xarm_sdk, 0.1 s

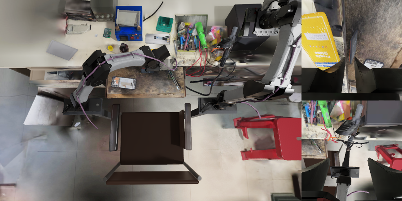R 269 -438 405, 48 2 -88, 2 -100 -2, 87. L 233 4 106, 19 -18 -97, -98 0 -19, 20. Camera -146 4 1058, 18 0 -98, -1 -100 0
right.set_servo_cartesian([268.9, -437.8, 404.9, -178.9, -28.7, 0.4])
right.set_gripper_position(850)
left.set_servo_cartesian([232.6, 3.6, 106.3, -168.9, -10.3, -91.9])
left.set_gripper_position(195)

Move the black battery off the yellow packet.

right.set_servo_cartesian([268.9, -437.8, 405.0, -178.9, -28.7, 0.4])
left.set_servo_cartesian([233.1, 2.6, 101.5, -168.8, -10.7, -91.9])
left.set_gripper_position(140)
